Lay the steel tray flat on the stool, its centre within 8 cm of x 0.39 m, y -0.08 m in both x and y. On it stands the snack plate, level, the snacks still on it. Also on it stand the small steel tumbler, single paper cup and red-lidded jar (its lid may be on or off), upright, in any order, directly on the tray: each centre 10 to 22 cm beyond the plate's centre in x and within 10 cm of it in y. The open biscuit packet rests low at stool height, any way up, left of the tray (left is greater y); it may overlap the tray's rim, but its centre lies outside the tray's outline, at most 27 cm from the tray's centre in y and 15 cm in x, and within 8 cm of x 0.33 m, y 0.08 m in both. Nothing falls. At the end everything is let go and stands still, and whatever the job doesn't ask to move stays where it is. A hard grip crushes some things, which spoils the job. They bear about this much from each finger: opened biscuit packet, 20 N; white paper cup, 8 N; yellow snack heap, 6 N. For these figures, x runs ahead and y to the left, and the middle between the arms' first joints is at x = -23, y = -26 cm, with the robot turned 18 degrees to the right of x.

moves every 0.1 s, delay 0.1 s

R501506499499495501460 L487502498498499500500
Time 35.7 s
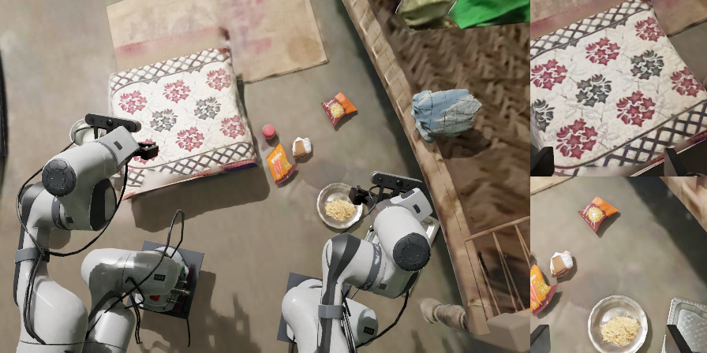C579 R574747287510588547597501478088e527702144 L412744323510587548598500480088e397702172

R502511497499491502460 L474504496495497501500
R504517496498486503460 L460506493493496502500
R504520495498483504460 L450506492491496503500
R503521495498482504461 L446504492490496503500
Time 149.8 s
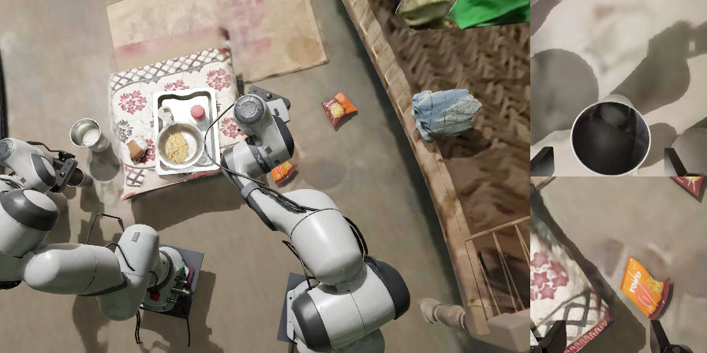C579 R498775340509598519591500459068e538675222 L316833317501600500459500409088e370685252

L501507500
L501514500
L501521500
L499526501
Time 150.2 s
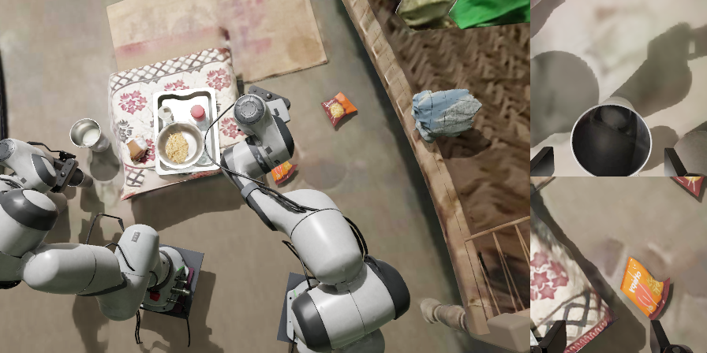C579 R498775340509598519591500459068e538675222 L317835316502600500459501409088e368686253

L497525501
L496523502
L495520503
L494517504499499503500
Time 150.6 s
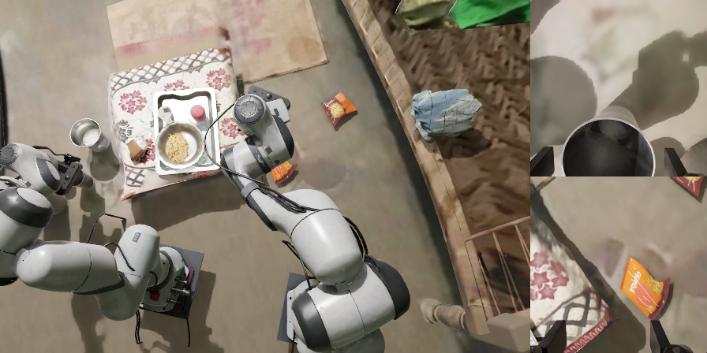C579 R498775340509598519591500459068e538675222 L318841316503600501458502409088e365688254

L493512504499499503500
L493508505499499503500e492507503
L493504505499498503500
L492502504500498503500
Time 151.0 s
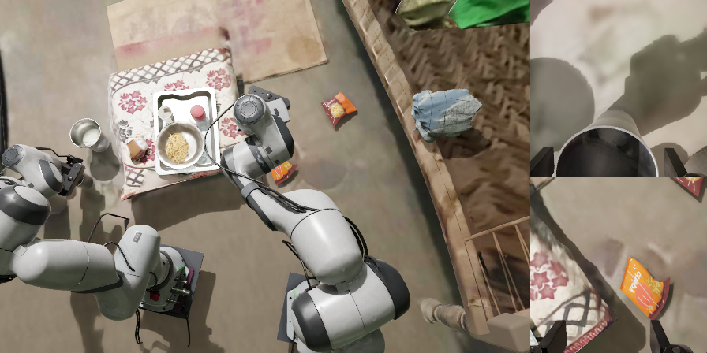C579 R498775340509598519591500459068e538675222 L319844316503600500457501409088e363690255

L493502504500498503500
L493501504
L495502503500499502460
L496502502500499501460
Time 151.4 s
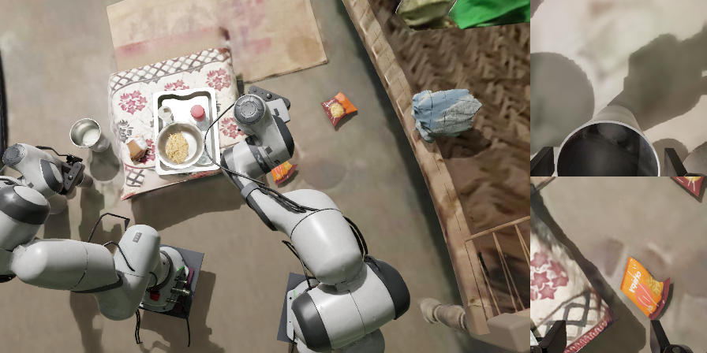C579 R498775340509598519591500459068e538675222 L317844317501600500458501409085e362690255

L498502501500499500460
L499501500500499500460
L500501499500500500460
L500501499500500500460
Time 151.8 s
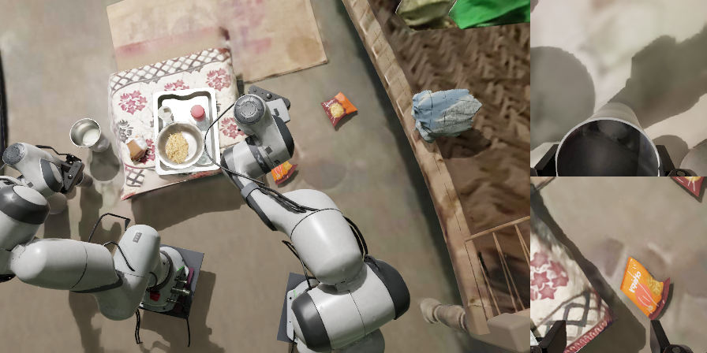C579 R498775340509598519591500459068e538675222 L317844317501600500459500409076e362691255

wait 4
L500492499
L500483499
L500469499
L501456499
L502436497
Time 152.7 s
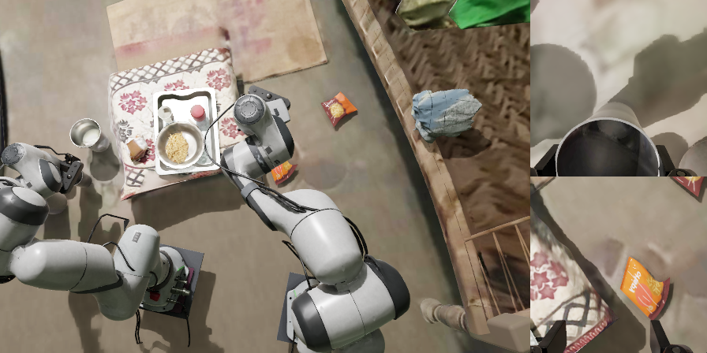C579 R498775340509598519591500459068e538675222 L316841318500600502460502408076e364689254

L504422495
L506418493498503500490
L509419491497503500490
L511441491497503500490
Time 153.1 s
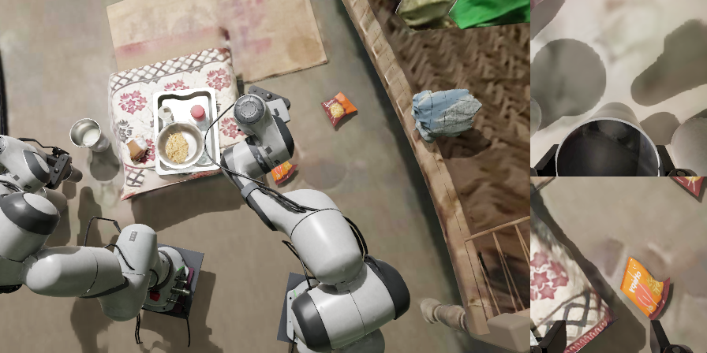C579 R498775340509598519591500459068e538675222 L314822319500600502461502408076e374682250

L512463491498503499490
L513481492499503499490
L513492493499503498490
L513496493499502497490
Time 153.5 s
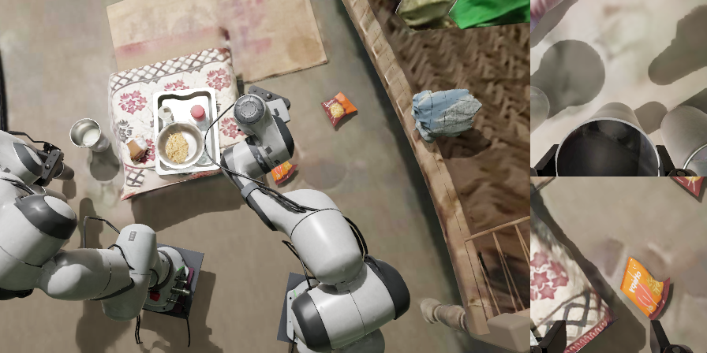C579 R498775340509598519591500459068e538675222 L314814318498600500461500408076e382679249

L512495495500502497490
L509493496
L506493496
L503494497
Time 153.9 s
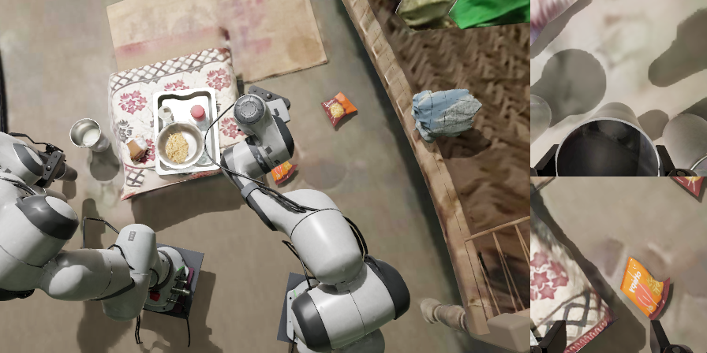C579 R498775340509598519591500459068e538675222 L316814317501600501459501409076e384678248

L502496498
hold
hold
L499502501
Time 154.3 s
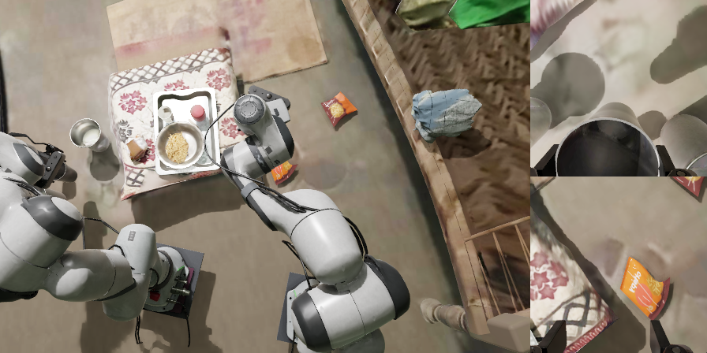C579 R498775340509598519591500459068e538675222 L317813316501600500459500409076e386677248

L499502501
L499502502
L499502502
L499502502
L499502502
L499502502
L499502502
L499502502
L498501502
L498500502
L497499502
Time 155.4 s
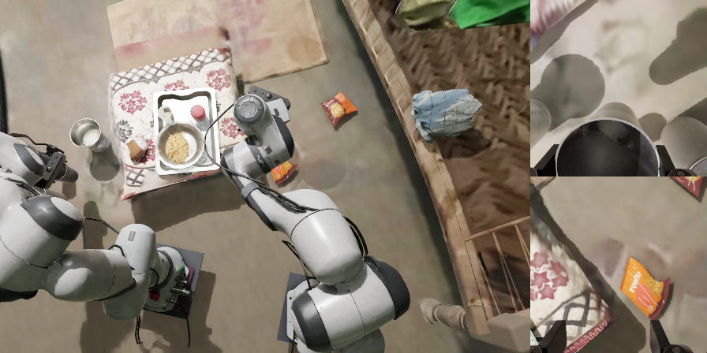C579 R498775340509598519591500459068e538675222 L317813316501600500459501409076e385678248

L497499502
L498499502
hold
hold
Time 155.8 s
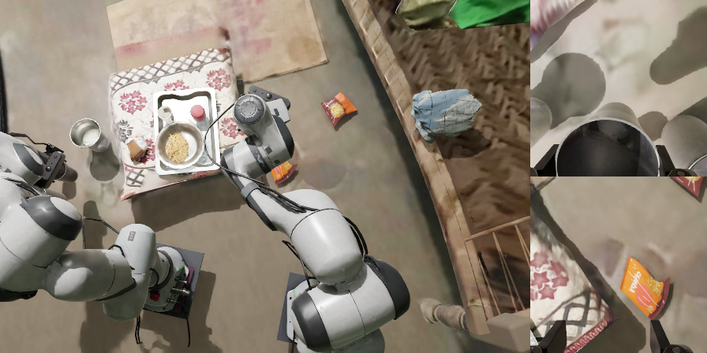C579 R498775340509598519591500459068e538675222 L317813317501600500459501409076e386677248

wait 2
L505488502500497501490
L510475505500493501490
L528462513499487501490
L545452518498483501490
L555454520497482501490
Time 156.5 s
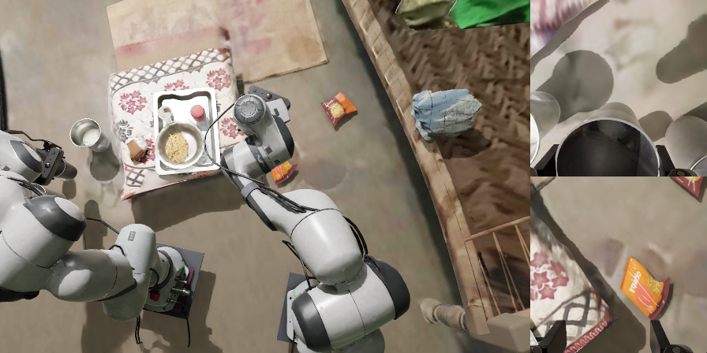C579 R498775340509598519591500459068e538675222 L320807321502600503467503406076e390676248

L556460518497483502490
L553468513497484502490
L539480503497487501490
L537485501497487501490
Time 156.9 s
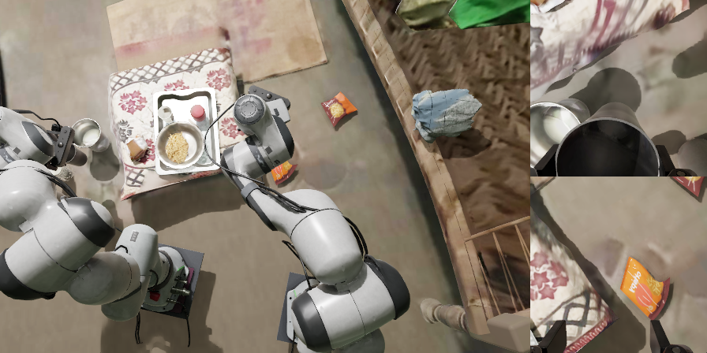C579 R498775340509598519591500459068e538675222 L335797330501600502480502402076e403674248

L538487503498486501490
L544486507498485501490
L538488505498487501490
L539487505497487501490
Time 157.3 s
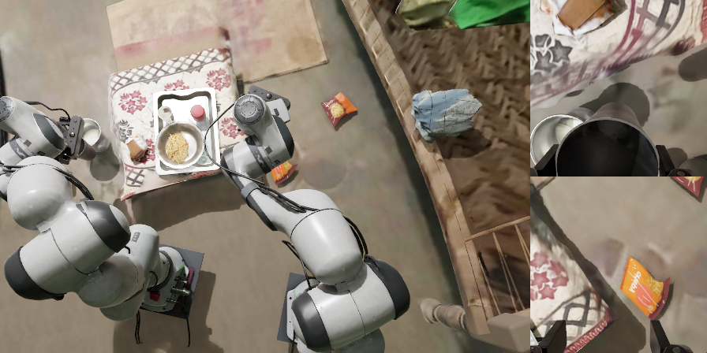C579 R498775340509598519591500459068e538675222 L344793334502600503490503400076e409674247

L540487506497486501490
L544486509497485501490
L536488506498488501490
L537487509498487501490
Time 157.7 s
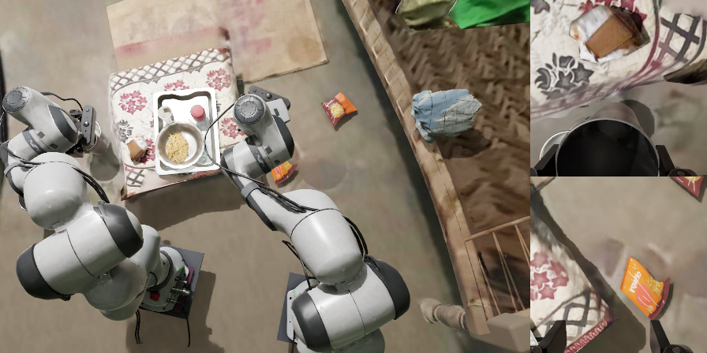C579 R498775340509598519591500459068e538675222 L355790339501600502501502400076e415674246

L538486510498486501490
L542485514498485501490
L535487510498488501490
L536487511498487501490
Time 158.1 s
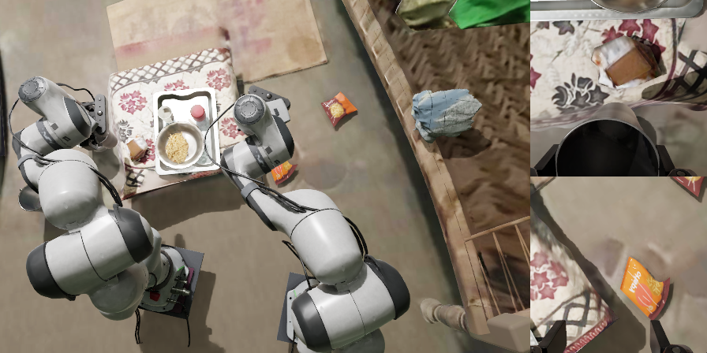C579 R498775340509598519591500459068e538675222 L365787344501600502512502401076e419675246

L537488512498486500490
L541487515498485500490
L534489511498488500490
L535489512498487500490
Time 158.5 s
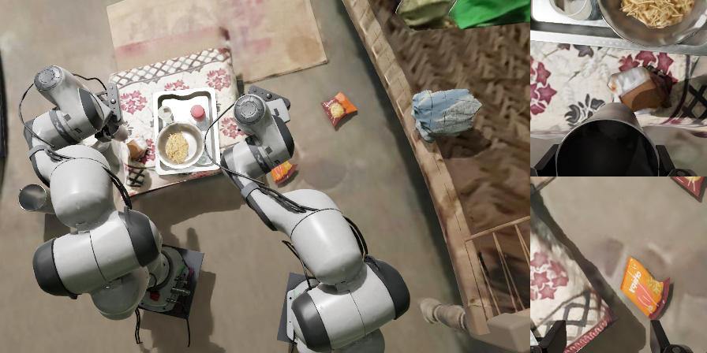C579 R498775340509598519591500459068e538675222 L375784350501600502522502402076e422675246

L537489513498486500490
L541488516498484500490
L534490513498487500490
L535491514498487500490
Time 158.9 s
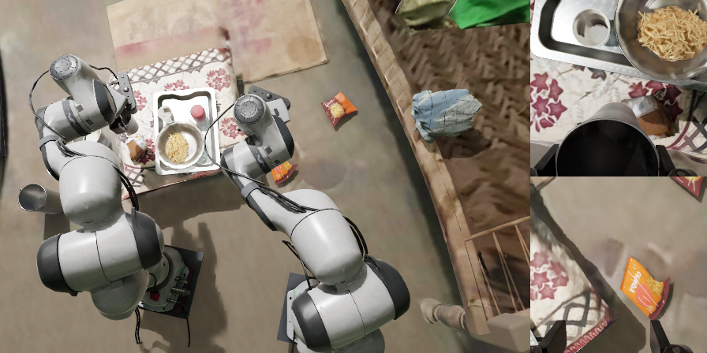C579 R498775340509598519591500459068e538675222 L385782355500600502533502406076e423675246

L536491516498487499490
L539491519497485499490
L530493514497488499490
L529493516497488500490
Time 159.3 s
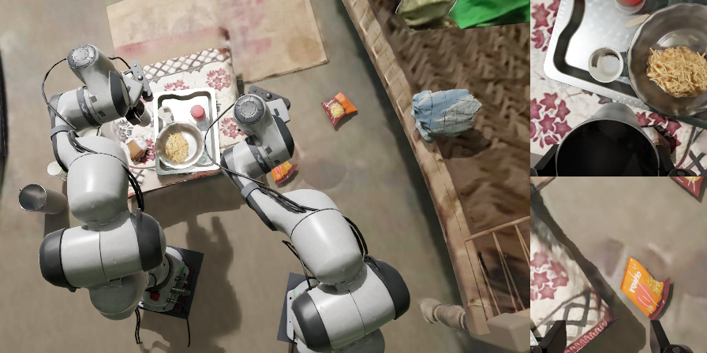C579 R498775340509598519591500459068e538675222 L397779361501600503543502410076e423676247

L527493517497487501490
L531492521497485501490
L525493516497488500490
L527493519497488500490
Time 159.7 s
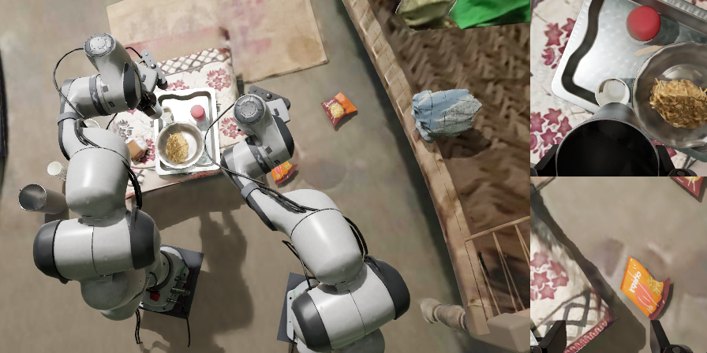C579 R498775340509598519591500459068e538675222 L406777367500600503552503415076e418676251

L527493521497487499490
L532493525497486499490
L527494520498489496490e428511527
L526500520498489495490
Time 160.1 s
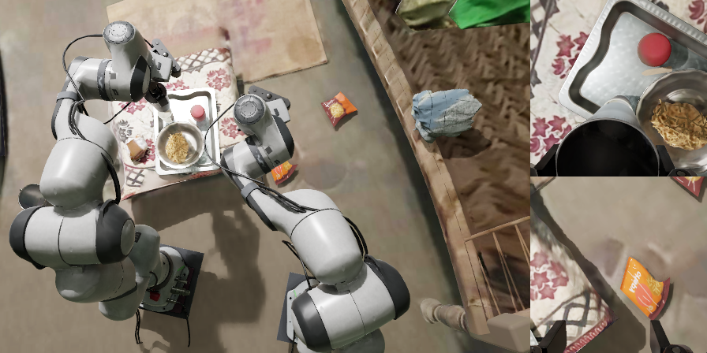C579 R498775340509598519591500459068e538675222 L414774374497600503561504421076e405677256

L522505517497490496490
L521507516497491498490
L520506514497492500490
L514504510498494501490
